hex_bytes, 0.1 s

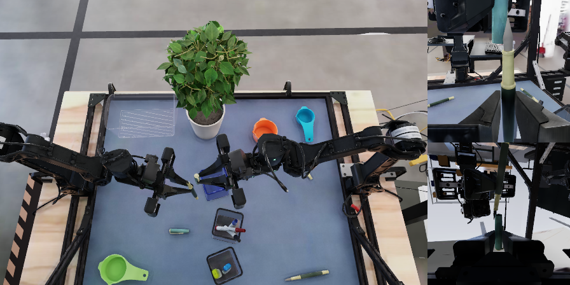R -26 737 237, -97 3 -25, 25 3 -97, 11. L -65 810 234, 97 0 -23, -23 -1 -97, 11. Camera 1035, 1 91 41, 100 -1 0

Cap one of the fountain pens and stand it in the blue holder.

8057F98058067FD7F0FFF800800800800800800FFF
